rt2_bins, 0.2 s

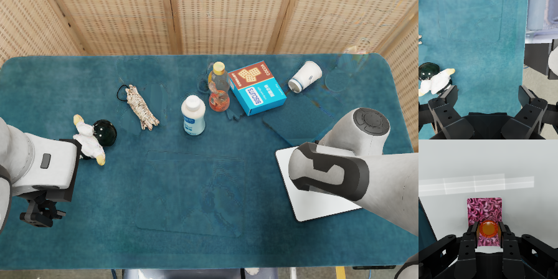R 435 -352 40, -4 0 -100, -100 4 4, 27. L 329 244 304, -2 0 -100, -100 2 2, 85. Camera 218 -29 867, 36 -2 -93, -1 -100 2

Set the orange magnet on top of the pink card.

0 128 128 127 128 128 128 255 128 128 128 128 128 128 0
